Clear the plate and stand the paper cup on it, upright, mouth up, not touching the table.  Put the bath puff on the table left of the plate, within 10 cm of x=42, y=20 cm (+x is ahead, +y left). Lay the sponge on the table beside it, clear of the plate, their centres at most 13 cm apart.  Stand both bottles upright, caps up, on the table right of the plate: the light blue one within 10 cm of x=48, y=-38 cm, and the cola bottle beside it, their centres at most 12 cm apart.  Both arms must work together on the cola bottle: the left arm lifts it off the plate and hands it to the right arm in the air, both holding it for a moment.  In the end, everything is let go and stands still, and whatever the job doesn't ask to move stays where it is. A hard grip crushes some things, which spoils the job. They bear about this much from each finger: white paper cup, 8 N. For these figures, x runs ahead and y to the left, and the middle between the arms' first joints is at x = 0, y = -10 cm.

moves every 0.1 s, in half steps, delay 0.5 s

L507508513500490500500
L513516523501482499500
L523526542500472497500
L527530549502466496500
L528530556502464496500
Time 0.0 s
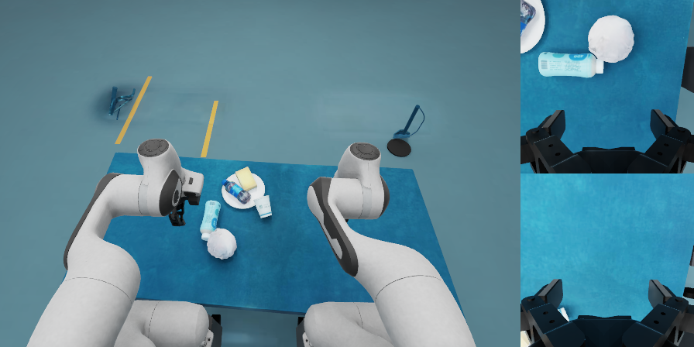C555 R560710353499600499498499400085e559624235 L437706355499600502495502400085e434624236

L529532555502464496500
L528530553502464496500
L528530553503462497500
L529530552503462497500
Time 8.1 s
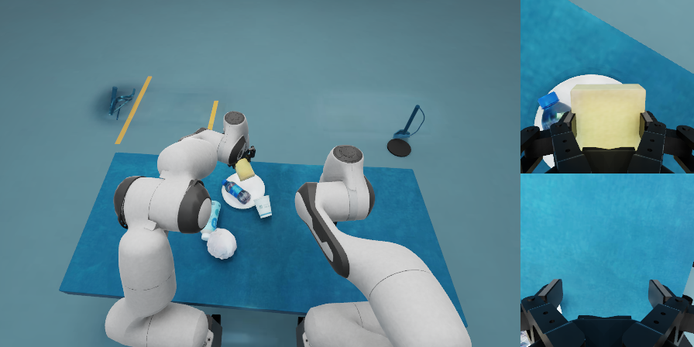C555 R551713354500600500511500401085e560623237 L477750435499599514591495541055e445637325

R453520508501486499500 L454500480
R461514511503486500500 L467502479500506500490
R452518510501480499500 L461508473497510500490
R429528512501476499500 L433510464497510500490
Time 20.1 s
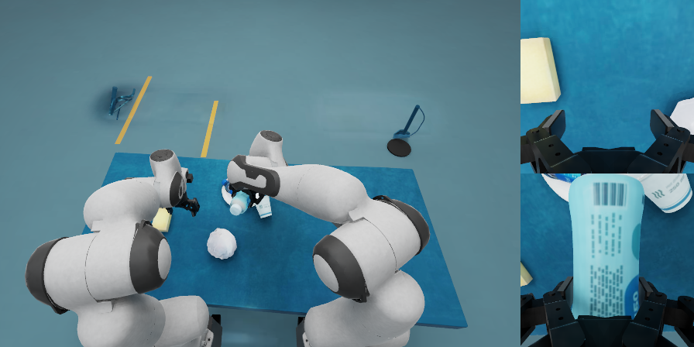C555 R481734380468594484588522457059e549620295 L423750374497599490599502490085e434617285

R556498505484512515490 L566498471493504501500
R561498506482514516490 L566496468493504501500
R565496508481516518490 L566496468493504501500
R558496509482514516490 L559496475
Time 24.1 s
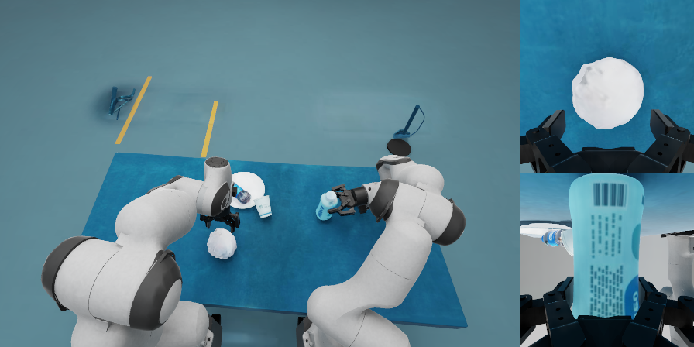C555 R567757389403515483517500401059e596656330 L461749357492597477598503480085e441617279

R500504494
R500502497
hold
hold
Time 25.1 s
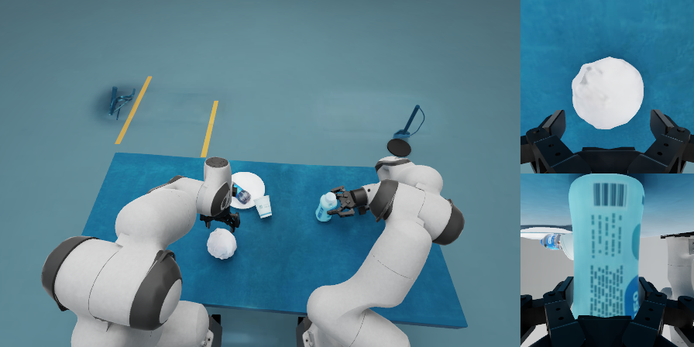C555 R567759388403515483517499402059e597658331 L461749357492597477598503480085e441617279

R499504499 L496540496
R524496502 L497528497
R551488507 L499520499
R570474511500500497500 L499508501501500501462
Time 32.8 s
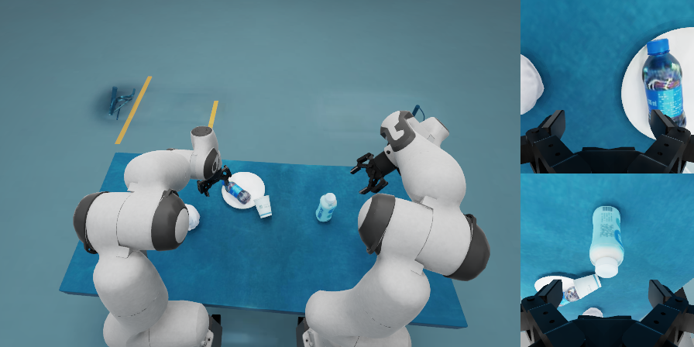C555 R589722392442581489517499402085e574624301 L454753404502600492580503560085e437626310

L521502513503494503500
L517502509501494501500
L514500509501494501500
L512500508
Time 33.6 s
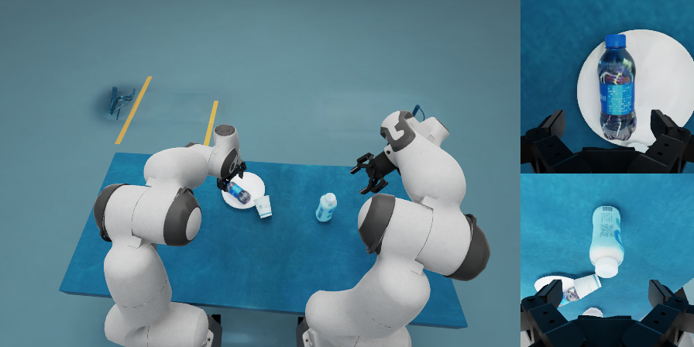C555 R589722392442581489517499402085e574624301 L470754412499600499568502574085e442629315

hold
hold
hold
hold
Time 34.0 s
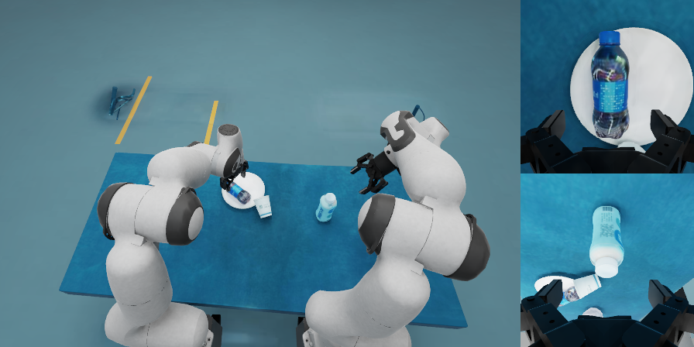C555 R589722392442581489517499402085e574624301 L473754413499600500565501576085e443630316

hold
hold
hold
hold
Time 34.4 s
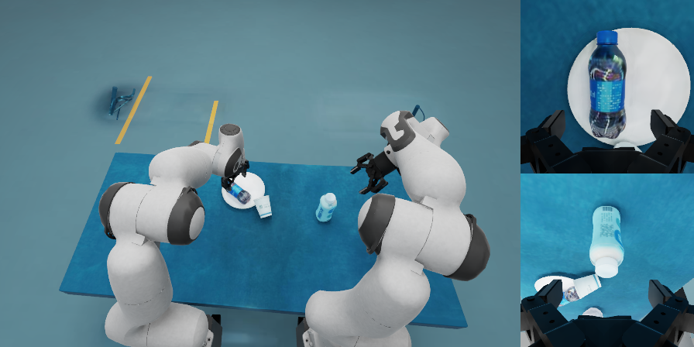C555 R589722392442581489517499402085e574624301 L474754413498600500564501576085e444630316

hold
L499528501
L499554501
L499578501
L500574500
L499540501
L499528501
L499530501
L500536500
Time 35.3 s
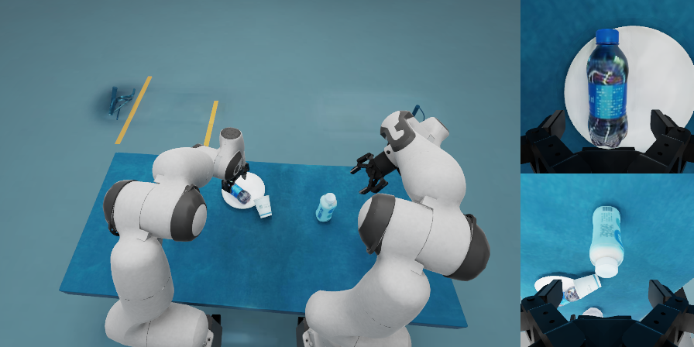C555 R589722392442581489517499402085e574624301 L474761414498600500565502576085e444633319

L501528501
L500504503503500500460
L501496501501500501460
L500500497500500500460
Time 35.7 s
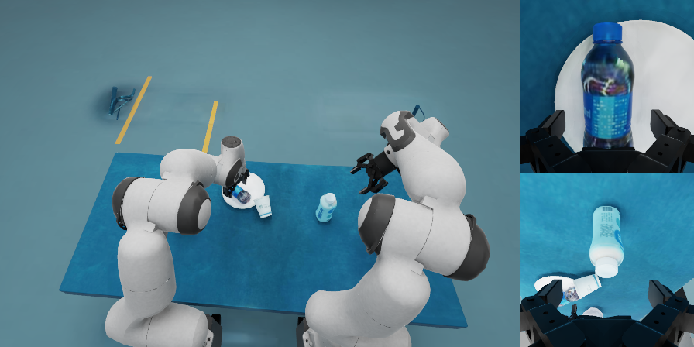C555 R589722392442581489517499402085e574624301 L474770414498600500565501576085e445636324

L500500497500500500467
L499500499500500500477
L499500499500500500485
L499500499500500500486
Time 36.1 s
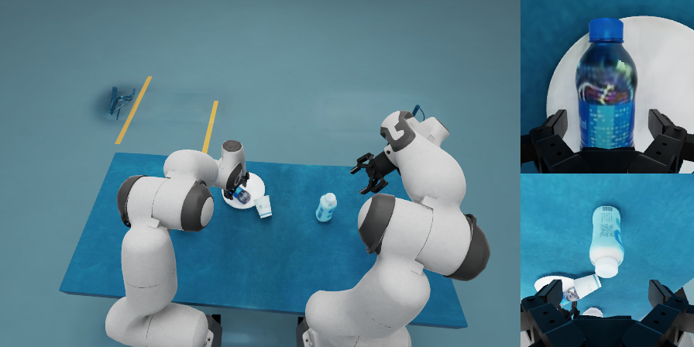C555 R589722392442581489517499402085e574624301 L474775414498600501565501576076e446639327

L499500499500500500486
L499478499
L499458499
L500428500
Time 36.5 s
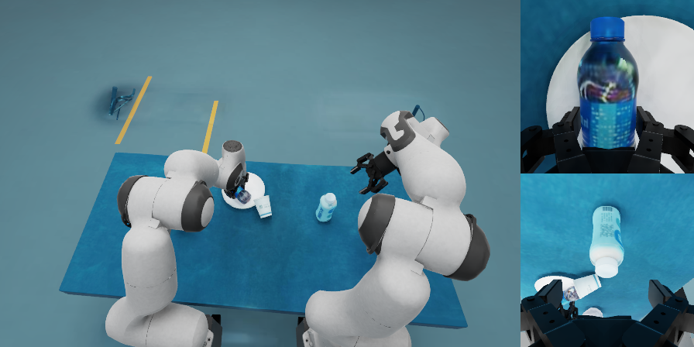C555 R589722392442581489517499402085e574624301 L474775414498600501565501576053e446639327

L503416500
L504432499
L504452499
L503480500
L503492500
L501496501
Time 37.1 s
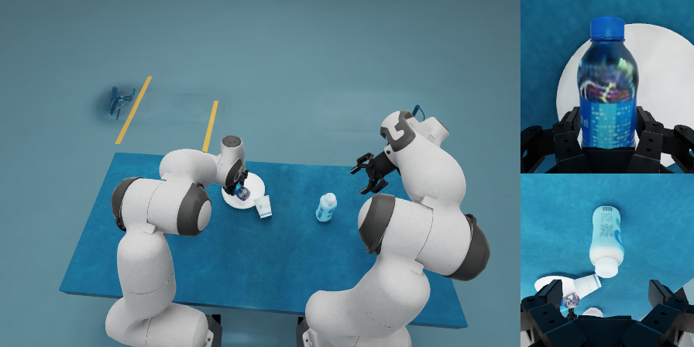C555 R589722392442581489517499402085e574624301 L473766414497600501565501576052e446635322

L503496503
L503494503
L503494503
L503496500
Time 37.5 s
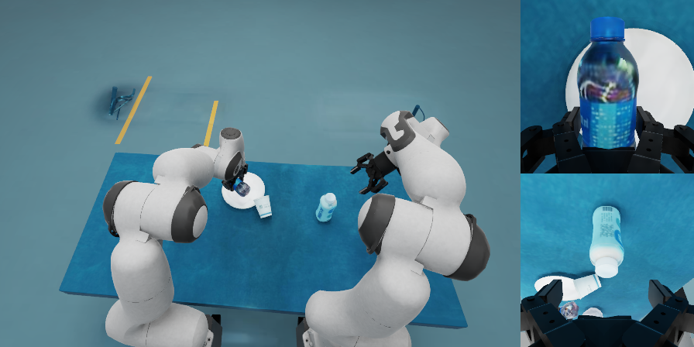C555 R589722392442581489517499402085e574624301 L473758414497600501565501576052e445631318

hold
hold
hold
hold
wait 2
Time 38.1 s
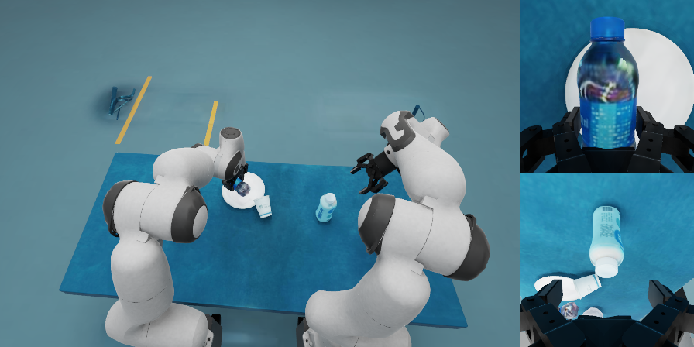C555 R589722392442581489517499402085e574624301 L474758414498600501565501576052e445631318

R494500503503498500474 L504498499504508499490
R487498504503496500474 L510494496509516497490
R479494506504494502477 L516492493514524498490
R473492506504494502486 L517490492517530498490
R469490507506492503495 L519490494519532496490
R466492507506492503500 L517490492519532496490
R460492507506490503500 L517490492519532496490
R459490508507490502500 L520490492520532495490
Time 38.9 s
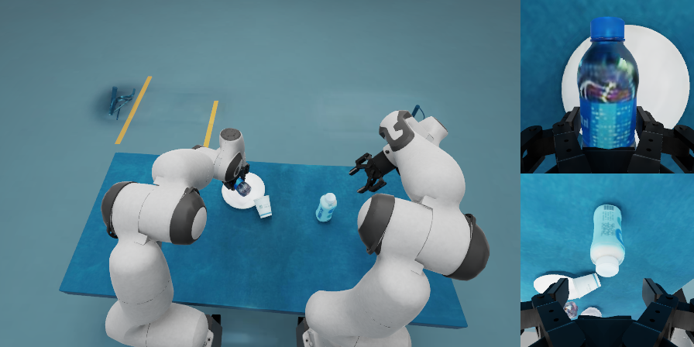C555 R588722393442581489520500402069e574624301 L475757413499600505571497570052e445630316

R457488510507490502500 L520490492520534495490
R457488510508490503500 L519490491519534496490
R459492508508488503500 L522488491519532496490
R459492508508488503500 L523486492517532495490
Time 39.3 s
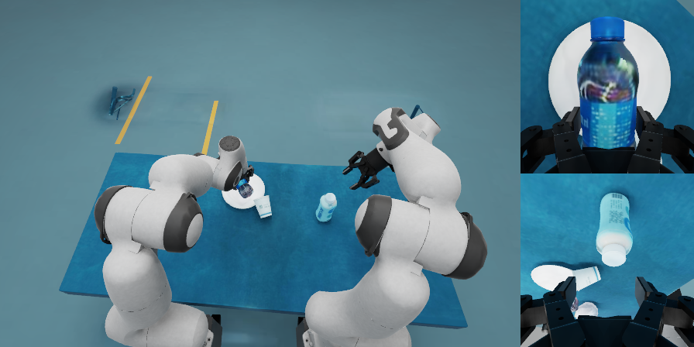C555 R582720394441580488525503403059e573623301 L479755412503599515584489554052e444628312

R457490510507490502500 L522488491519532494490
R457488510507490502500 L517490492517532495490
R459490511507488502500 L520488492520532495490
R459490511507488504500 L523488492519532496490
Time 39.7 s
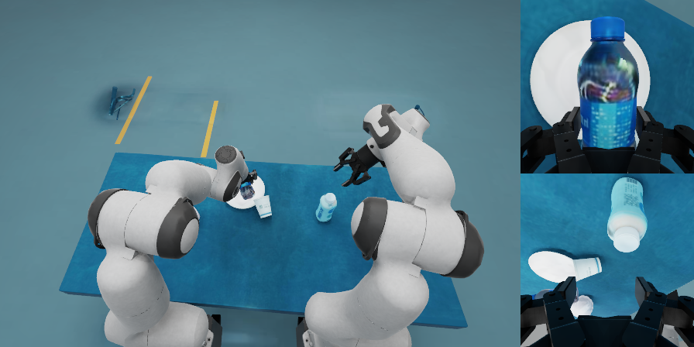C555 R573717397441580487533509406059e570623300 L484752410512595528595481526052e442625308

R459490511507490504500 L524488494520532495490
R460490510506490503500 L523490492519534494490
R459490511507488502500 L523486495519534494490
R457488513507488502500 L521488494519532494490
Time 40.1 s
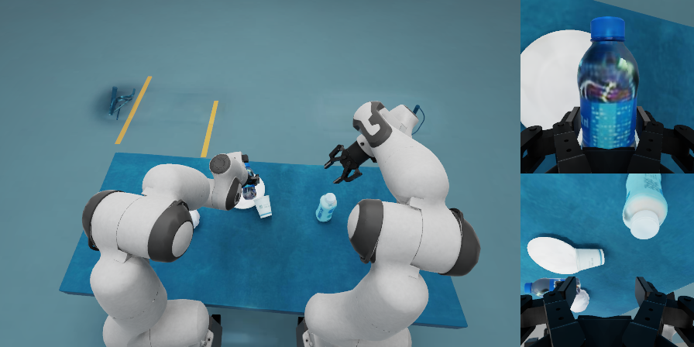C555 R565716398441580485540513409059e569622300 L487750409521591535597476503052e441625307

R459490511508490503500 L526486492519532494490
R461490511508490503500 L526486492519532494490
R460492510506490503500 L521486494519532494490
R459490511506488503500 L524484494519534494490
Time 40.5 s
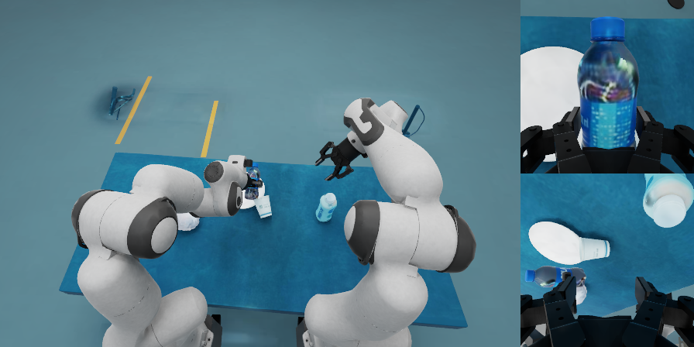C555 R556713400441579484548519415059e567622300 L492747407534585541593476473052e431626309

R457490513506488503500 L526484490519534494490
R460490513508488503500 L521484494519532494490
R460488510507490502500 L523486492517532495490
R464490509506492503500 L524484491517532495490
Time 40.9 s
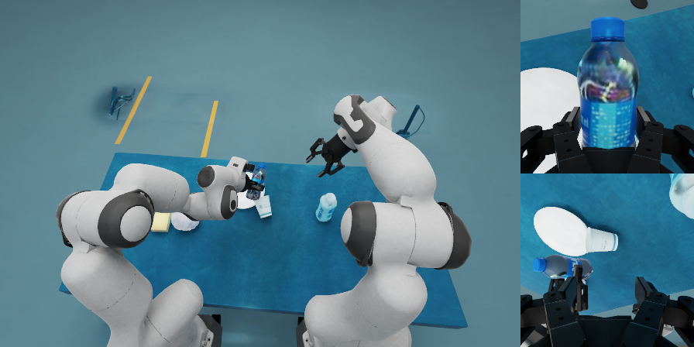C555 R548711403441579483555524420059e566622301 L497745405546578541583478448052e418630313

R479496506503494503500 L514488498510520496490
R484498507503496503500 L514488498512518495490
R484496507504496502500 L517488495513522496490
R480494505503496500500 L520486495510520493490
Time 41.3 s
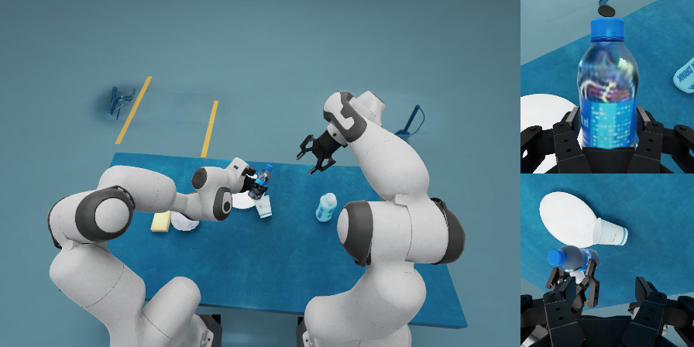C555 R539709405441579481562528426059e564623302 L501742403558572538567485427052e406636317

R481496504503496500500 L510490499510518496490
R487498504503496500500 L514488498510518496490
R488498505 L519488494510520496490
R493498504501498501500 L510490499507512496490
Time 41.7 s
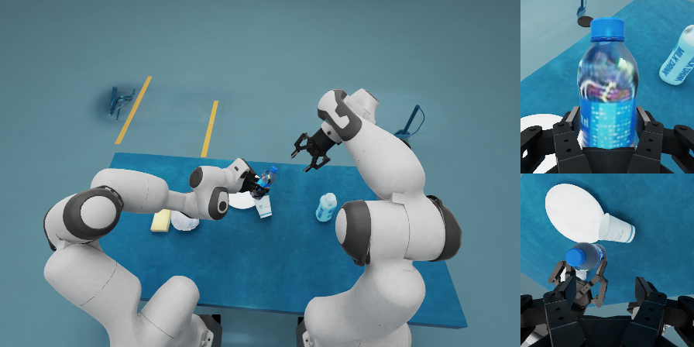C555 R535708406441578480564531430059e564623303 L504741402565567534553491416052e398642318

R491498503501498501500 L506492500506510497490
R490498504501496501500 L511492498507512496490
R489498502 L513492496504508496490
R494500503 L504494502
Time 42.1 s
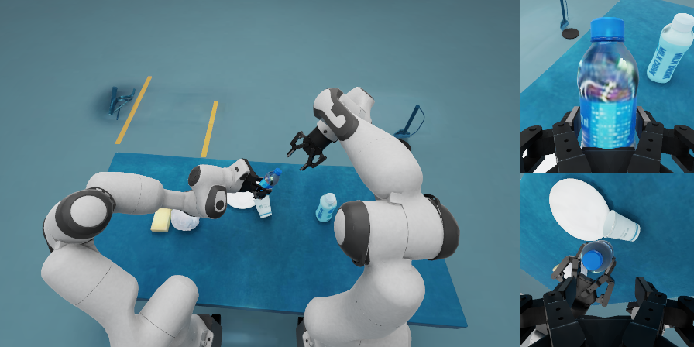C555 R532707406441579480566532432059e563623303 L506740401570564530542496409052e392647320

hold
L503494500
L503496500
L503496500
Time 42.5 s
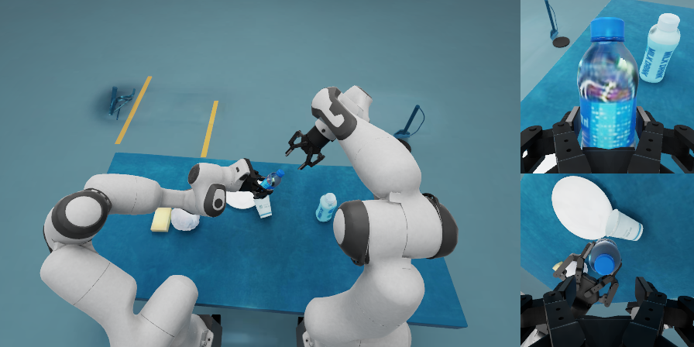C555 R530707407441578480567533434059e563623304 L508738400574562526533500405052e388652321

L503496500
hold
hold
hold
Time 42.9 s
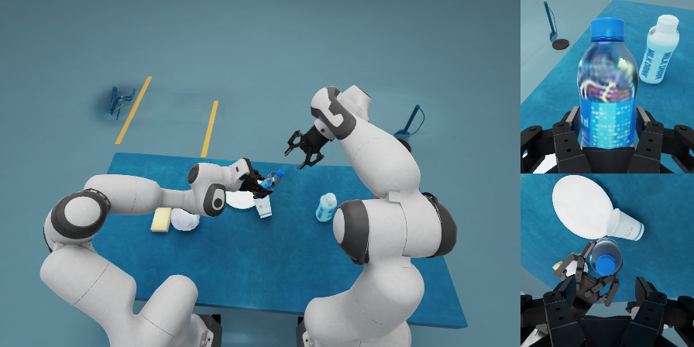C555 R529707407441578479567533434059e563624304 L508738400575561526532501405052e388653321

R486518497
R473538495
R476532495
R482526495
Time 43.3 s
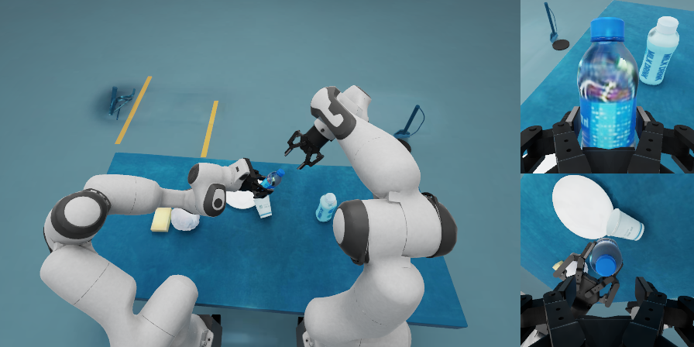C555 R529707407441578479567533434059e563624305 L509738400575561526532501405052e388653321

R486518494
R479526492
R482522495
R489512497
R493510496
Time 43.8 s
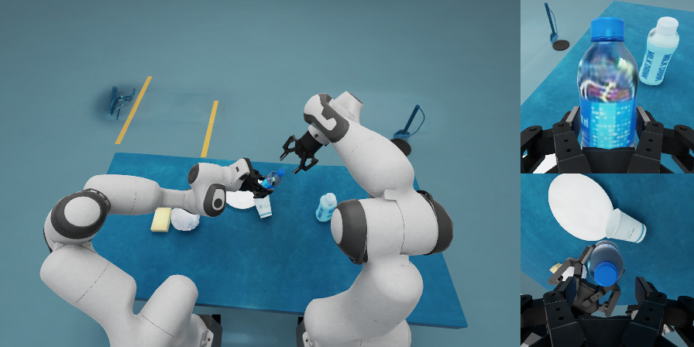C555 R525712407442579479568533434059e562624305 L509738400575561526532501405052e388653321

R490514495
R487514495
R490510498
R492510497
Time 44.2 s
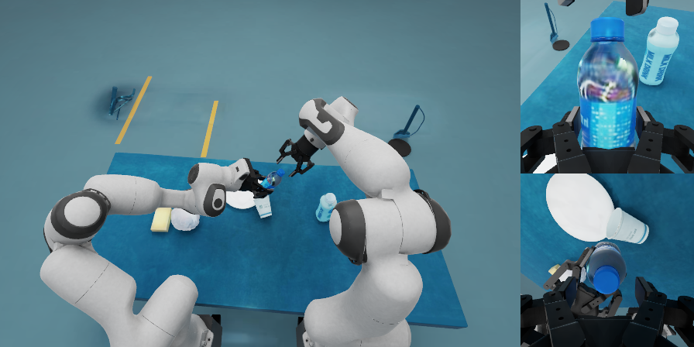C555 R522717406442579479568533434059e561624306 L509738400575561526532501405052e388653321

R492510497
R493508498500500500460
R497502500500500500460
R500498500500500500460
